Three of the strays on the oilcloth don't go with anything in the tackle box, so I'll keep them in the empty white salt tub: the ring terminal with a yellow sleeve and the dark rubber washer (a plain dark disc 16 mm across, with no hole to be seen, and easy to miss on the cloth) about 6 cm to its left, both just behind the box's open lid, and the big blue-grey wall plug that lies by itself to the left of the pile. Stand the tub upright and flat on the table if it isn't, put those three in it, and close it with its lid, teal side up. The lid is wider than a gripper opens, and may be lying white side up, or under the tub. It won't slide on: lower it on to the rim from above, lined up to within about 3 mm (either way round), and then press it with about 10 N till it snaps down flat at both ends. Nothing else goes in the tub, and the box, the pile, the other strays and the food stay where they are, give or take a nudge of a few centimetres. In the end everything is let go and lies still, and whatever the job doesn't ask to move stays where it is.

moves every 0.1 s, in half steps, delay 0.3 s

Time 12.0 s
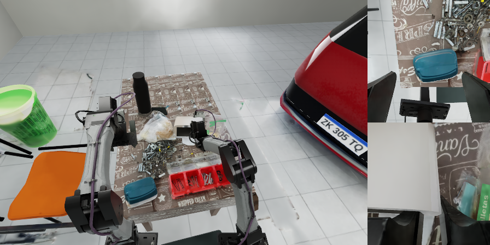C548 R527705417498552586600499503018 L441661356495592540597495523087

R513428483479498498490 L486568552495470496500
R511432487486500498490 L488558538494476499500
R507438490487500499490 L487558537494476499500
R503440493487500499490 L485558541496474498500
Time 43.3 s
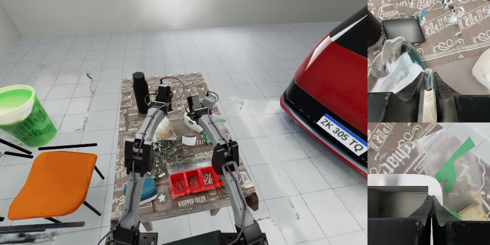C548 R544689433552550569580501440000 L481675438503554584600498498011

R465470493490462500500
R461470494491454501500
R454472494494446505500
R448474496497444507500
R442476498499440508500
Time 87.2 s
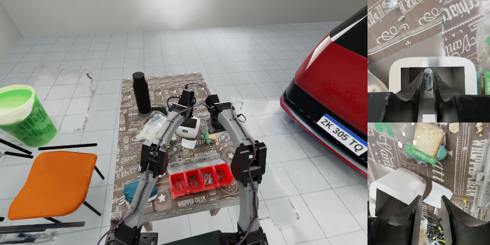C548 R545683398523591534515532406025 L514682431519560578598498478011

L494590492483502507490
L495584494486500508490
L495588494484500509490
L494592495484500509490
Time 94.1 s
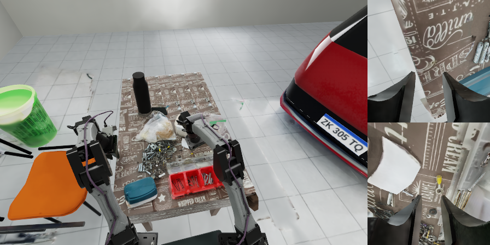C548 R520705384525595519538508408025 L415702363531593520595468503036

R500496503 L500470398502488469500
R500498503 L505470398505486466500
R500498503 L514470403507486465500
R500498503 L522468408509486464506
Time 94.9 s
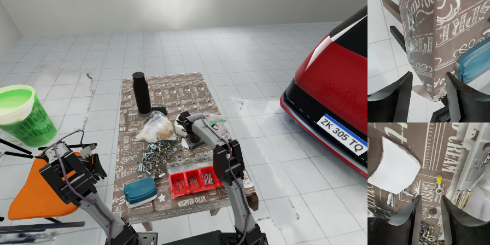C548 R520705384525595519538508408025 L408706337550582527582445517047

L544462424525472462506
L543462427526468461506
L545470440525470460506
L549478452522474459500
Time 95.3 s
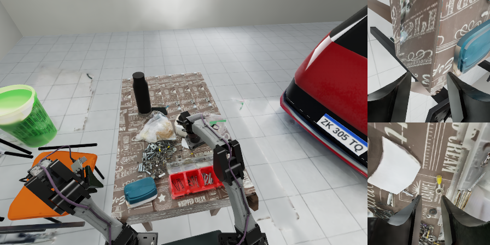C548 R520705384525595519538508408025 L408707324557572539570433523049

L552490470517482458500
L554500483510488456500
L555504490504494455500
L550498494502494459500
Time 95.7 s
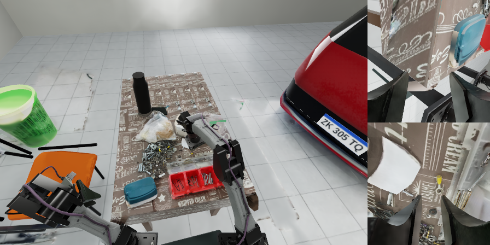C548 R520705384525595519538508408025 L409708315558560555557422525054

L544484495501496467500
L539478496500494470500
L539476496499494468500
L539480496498494467500
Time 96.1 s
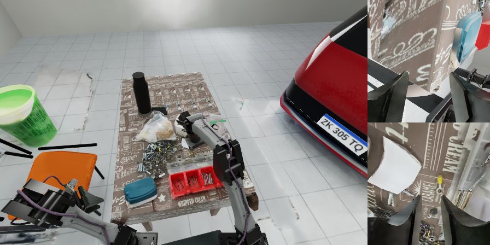C548 R520705384525595519538509408025 L412714313564552557548416524054

L541482495497494465500
L539480496498494467500
L535474497498494470500
L530468498500494473500
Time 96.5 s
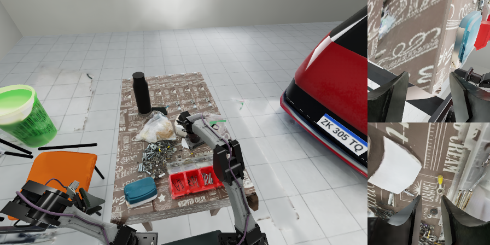C548 R520705384525595519538509408025 L413717313566549557543413525054

L529464499500496476500
L527462500498496477500
L527462500498496477500
L527462500498496477500
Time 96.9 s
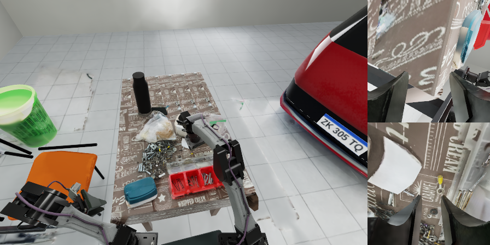C548 R520705384525595519538509408025 L414718312567547557540412524054

L526464498498496480500
L523470498497496482500
L520476498498498487500
L513484498499500491500
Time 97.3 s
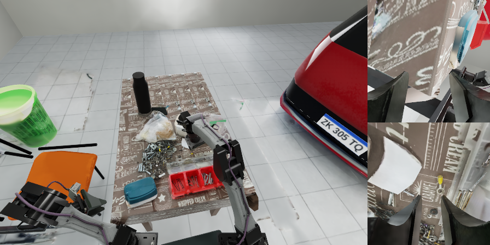C548 R520705384525595519538509408025 L415717313568544558537410525054

L504490499
L502494499
hold
hold
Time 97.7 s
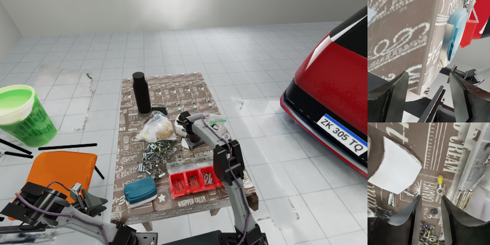C548 R520705384525595519538509408025 L418714313571540559530408526054

hold
R504518499495494496500
R509534496491490494500
R509534496491490494500
R508548494488492494500
R509558491485494493500
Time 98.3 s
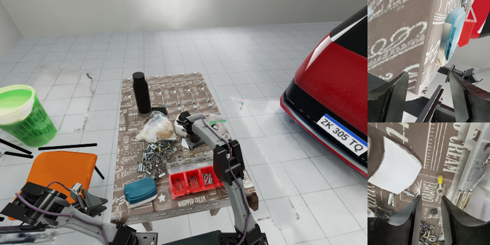C548 R520705384525595519539508408025 L418714313571540558530408526054

R510562490485494493500
R509568489485496493500
R509568489485498493500
R509566489485498493500
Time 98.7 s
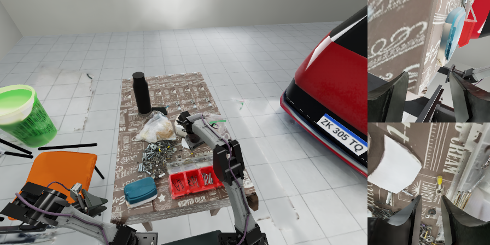C548 R520706384525595519542507410025 L418714313571540558530408526054

R509568489485498493500
R509568489485498493500
R509562489486498495500
R509562486486498495500
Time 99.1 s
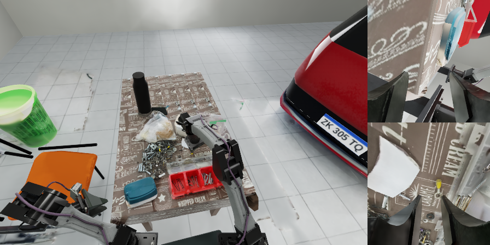C548 R520709384526595518543506410025 L418713313571540558530408526054

R509562486485498493500
R511558487486500495500
R509554489488500494500
R509550489489498495500
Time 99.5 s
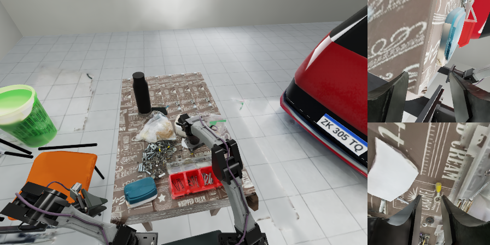C548 R521711384526595517543505410025 L418713313571540559531408526054

R509548489488498494500
R509548489488500494500
R509546489489500495500
R507538490489500495500
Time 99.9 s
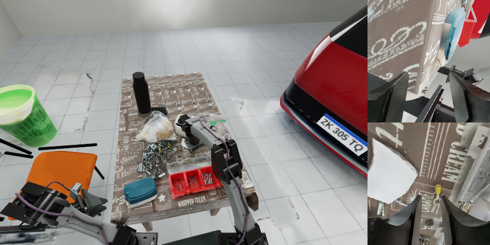C548 R521712384526595517543504410025 L418713313571540559531408526054

R507530493492500496500
R507530493492500496500
R507530493492500496500
R506528491493500497500
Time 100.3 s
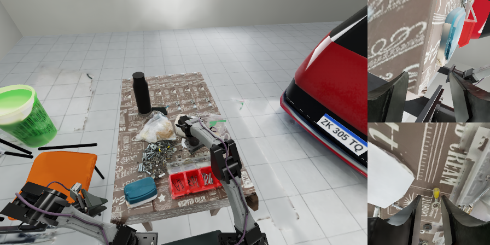C548 R521714383527595516543503410025 L418713313571540559531408526054

R507528493493500497500
R507528493493500497500
R506528491493500497500
R506528491493500497500
R507528493493500497500
R507528493493500497500
R504496495497500500500
R503466498500500500500
R503466498
R503468498
R503472498
R503474498
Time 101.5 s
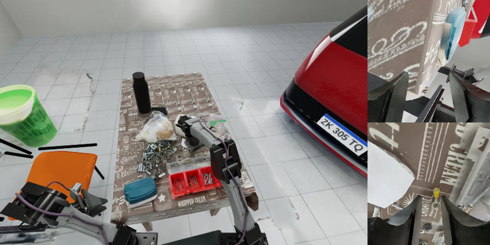C548 R521713383527595515544502410025 L418714312571540558531408526054

R513476501
R521474502
R520478503
R513478501
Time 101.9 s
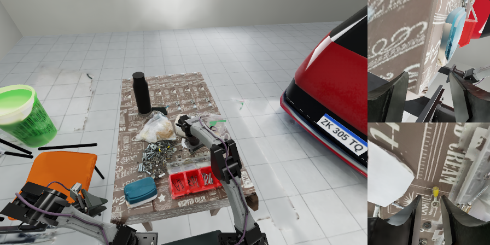C548 R521713383527595515544502410025 L418714312571540558531408526054

R504484495
R500492493500498500500
R499494491
R498498494497500500500
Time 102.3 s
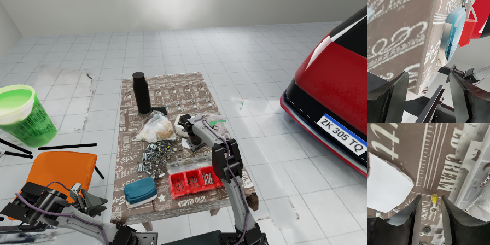C548 R524713384528595514543501410025 L418714312571540558531408526054

R500502493
R499506491
R500510490496500498500
R500510490
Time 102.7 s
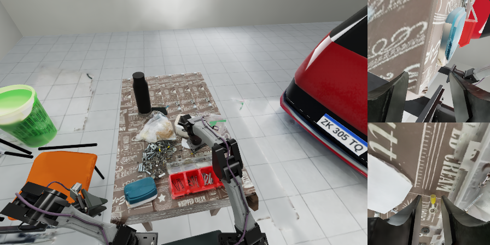C548 R524714384528595514543500410025 L418714312571540558531408526054

R500510490
R500506493
R500502493
R500502493
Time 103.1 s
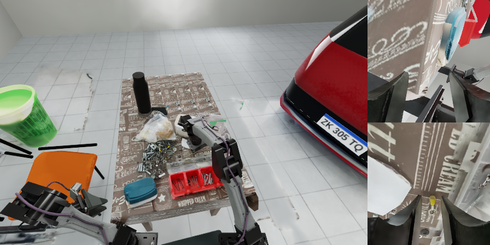C548 R524715384528595513543499410025 L418714312571540558531408526054

R500500493
R501500494
R501500494
R501500494
R504500495
R502500496
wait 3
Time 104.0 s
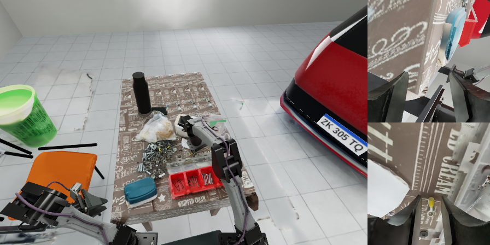C548 R525715383529595512543498410025 L418714312571540558531408526054

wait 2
R493498500501500502495
R484496499501500502495
R482498499501500502494
R476498498
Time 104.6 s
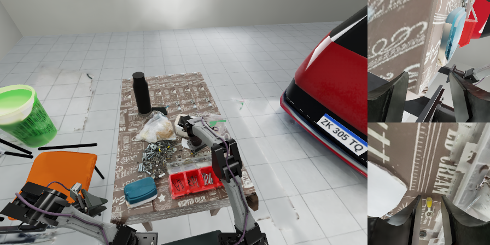C548 R525715383529595512543498410023 L418714312571540558531408526054

R478504501
R482508503
R485510506
R487512507
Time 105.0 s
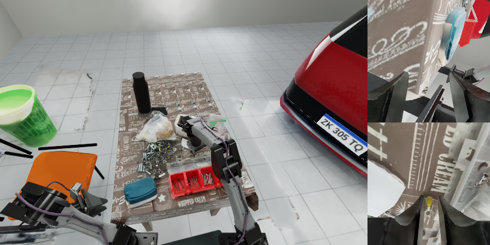C548 R524715381529595511543497410017 L418714312571540558531408526054

R487512507
R487512507
R487510507
R487510507
R487510507
R487510507
R487510507
R487510507
R489510508
R489510505
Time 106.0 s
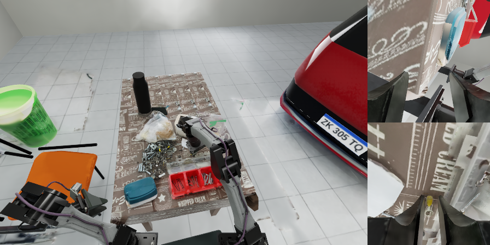C548 R523716381530595511543497410017 L418714312571540558531408526054

R491510504
R491510504
R491510504
R491510504
R491510504
R491510504
R491510504
R491510504
R491510504
R492504503
R493498500
R493502500
R494506502
R493506500500500503484
R491504501500500503484
R494504499500500503490
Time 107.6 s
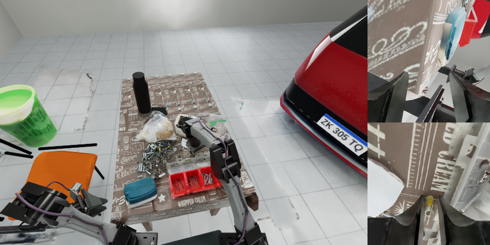C548 R523716381530595511543497410017 L418714312571540558531408526054

R495504496498500501490
R493504497498500501490
R495504496
R495504496
R492476503505500506490
R489450508511498509490
R487422517517492507490
R488396524522488506490
R490372534527474500490
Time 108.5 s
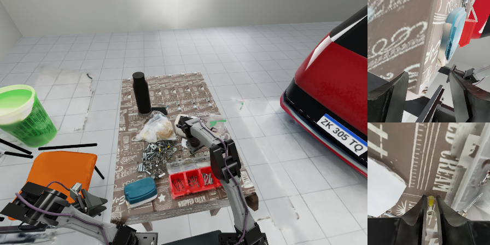C548 R523716382530595512543498410012 L418714312571540558531408526054

R500348544531464492490
R507352544531468492490
R515344544533464488490
R521344542534460483490
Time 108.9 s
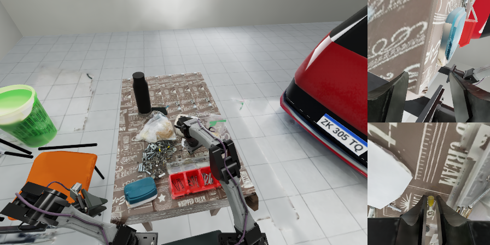C548 R519713384528594518549502413012 L418714312571540558531408526054

R520362538531468485490
R519354543534464483490
R520346548536460481490
R521358542533468484490
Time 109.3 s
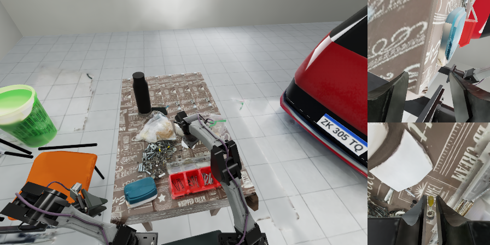C548 R519704388528591531563507423012 L418714312571540558531408526054

R519352550535464484490
R518350556539460482490
R517362547534468485490
R515362565538466485490
